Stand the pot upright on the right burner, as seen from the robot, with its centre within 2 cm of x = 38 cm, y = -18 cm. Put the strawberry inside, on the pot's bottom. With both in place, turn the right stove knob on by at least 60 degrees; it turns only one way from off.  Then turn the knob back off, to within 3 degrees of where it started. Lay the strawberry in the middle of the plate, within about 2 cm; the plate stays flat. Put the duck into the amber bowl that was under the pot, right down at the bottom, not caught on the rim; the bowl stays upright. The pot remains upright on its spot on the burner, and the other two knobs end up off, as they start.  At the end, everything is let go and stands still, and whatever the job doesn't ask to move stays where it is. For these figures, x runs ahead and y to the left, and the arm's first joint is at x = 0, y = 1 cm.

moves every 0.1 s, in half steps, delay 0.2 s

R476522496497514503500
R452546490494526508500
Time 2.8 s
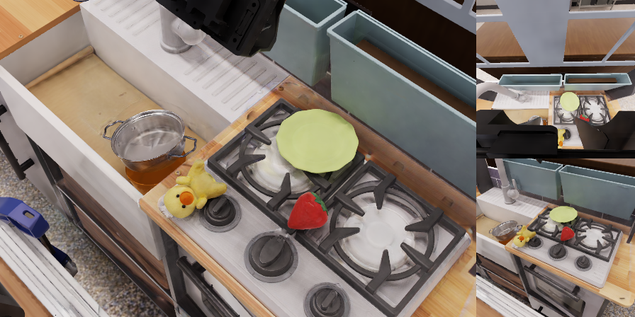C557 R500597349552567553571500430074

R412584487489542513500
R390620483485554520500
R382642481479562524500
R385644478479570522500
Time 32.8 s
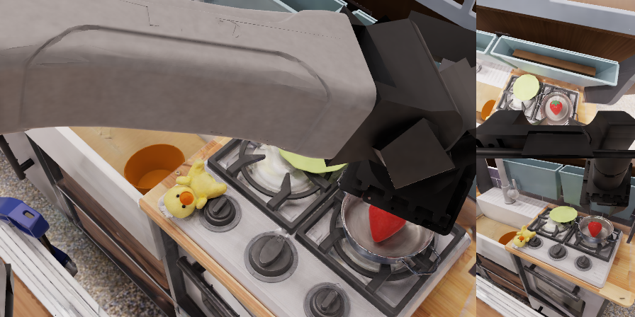C557 R538628320530580551588499452048

R506562517499502504500
R504530507
R502512501
R500504498
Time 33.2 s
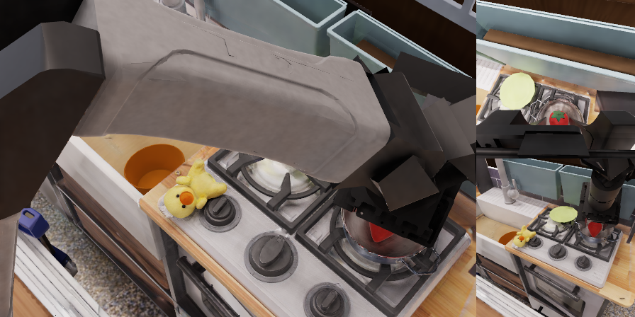C557 R539643324527581551588501452048

R501504498
R501504498
R501504498
R501502498
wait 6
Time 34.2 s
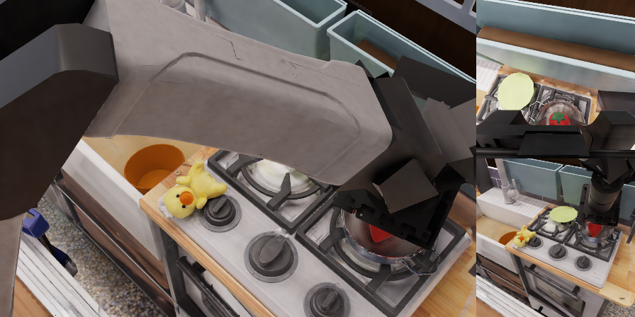C557 R539644324527582551588501452048

R502500500500500498460
R502500500500500498460
R500500500500500500464
R498500500500500500465
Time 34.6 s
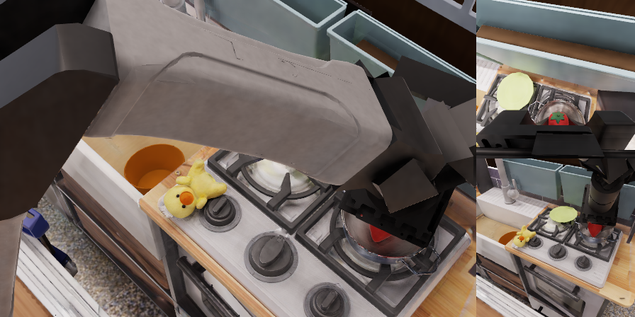C557 R540644324527582550587501451036

R498500500500500500465
hold
R507476502501500496490
R515454502502500491490
R515438502502500491490
R517420504503500489490
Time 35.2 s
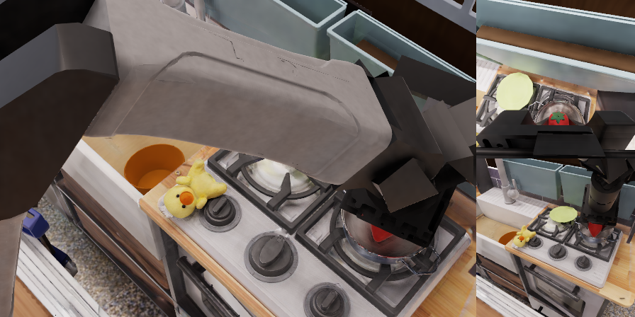C557 R539644324527582550587501452036

R522398505505502486490
R518384506504502484490
R492396543510516481490
R464418579515528478490
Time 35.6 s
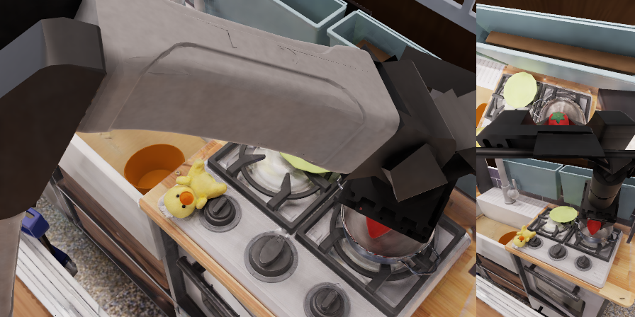C557 R538639324524584549587504451036

R433450616522536480490
R412484626526544489490
R428528599522544498490
R445560570517540502490
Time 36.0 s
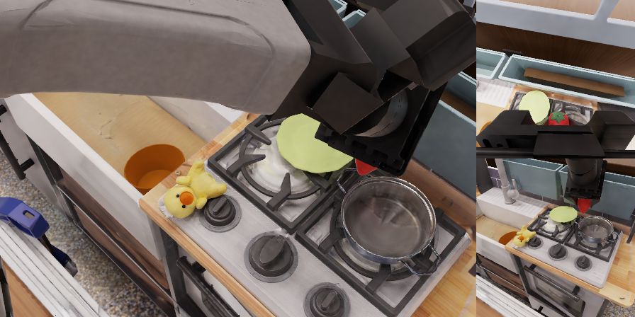C557 R533630340540574554583495445036

R475560525509532504490
R494552501505522503490
R504532491500514502490
R502516491499508502490
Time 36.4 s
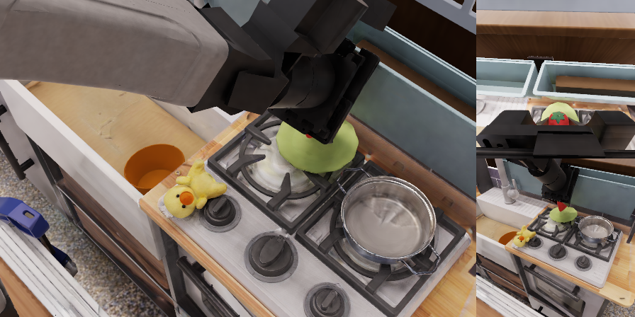C557 R524638354549568555575499434036

R502504493
R503500497
hold
hold
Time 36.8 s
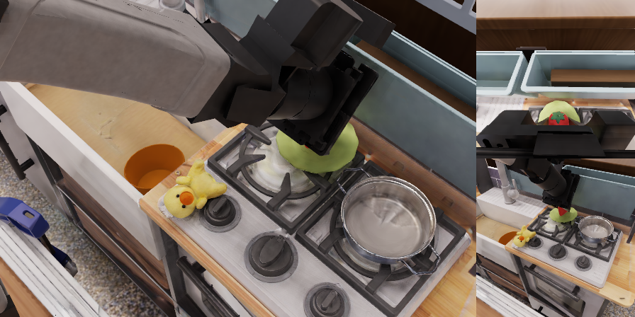C557 R524641353550569552572499431036

hold
hold
R501498498502500500519
R501498498500500500519
R501500498500500500518
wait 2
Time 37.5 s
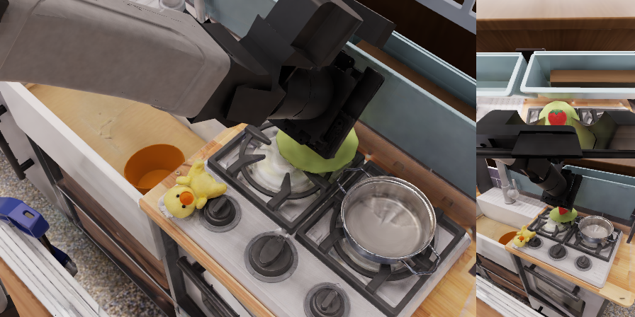C557 R524641353551569552572499431054

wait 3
R505474505503500497500
R513450509506500492500
R513432509506500492500
R518412512507500488500
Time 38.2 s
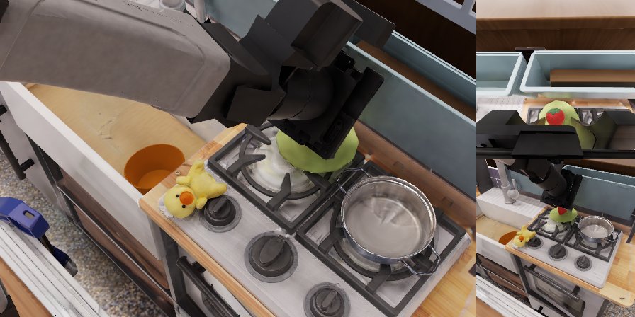C557 R524641352550569552572500431053

R522386515511500485500
R522372515511500485500
R488402493509500487521
R456438472508502490521
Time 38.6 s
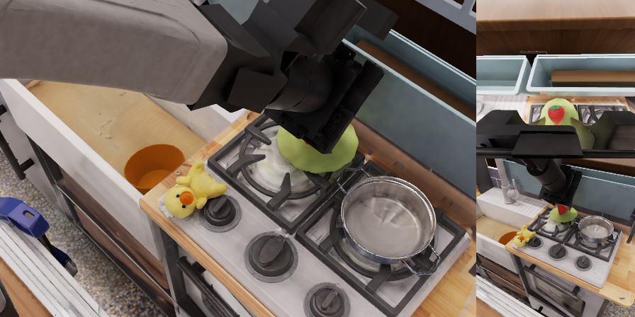C557 R523637352548572550572500431053

R411464442504502493508
R377484422501504498500
R365482417
R369474424505506495500
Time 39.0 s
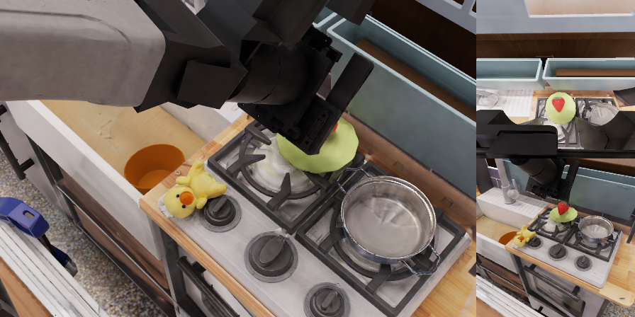C557 R513629345550569552572500430074

R372474427504506493500
R374480425505506495500
R378488426503506495500
R385492430503506497500
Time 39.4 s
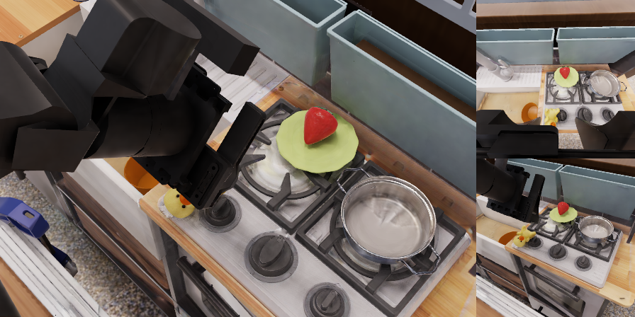C557 R486627328550570550571500429074

R435510465502506500500
R484528494502508500500
R503528503499506502500
R500518500
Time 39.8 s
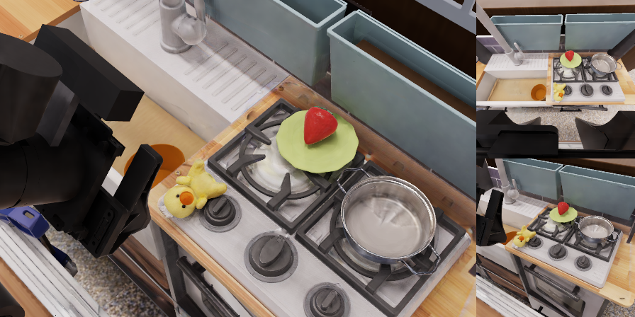C557 R472628321552569550570500429074

hold
R501498504
hold
hold
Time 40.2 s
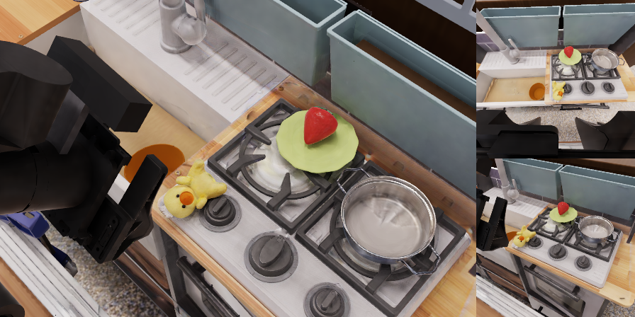C557 R472630320551571549569500428074

hold
hold
hold
hold
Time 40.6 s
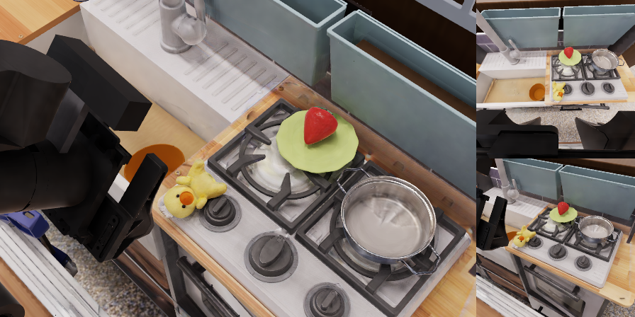C557 R472630321551571549569500428074

R519532516510498489485
R539564533519496479485
R541594533511496487500
R537600530
